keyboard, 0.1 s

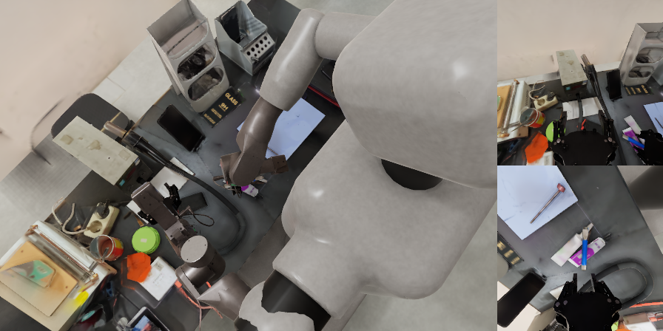R -54 1035 283, -13 98 14, 22 17 -96, 30. L -238 881 200, -53 56 64, 76 -2 65, 70. Camera 1112, 0 95 31, 100 0 0

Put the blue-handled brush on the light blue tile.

R> a1 f4
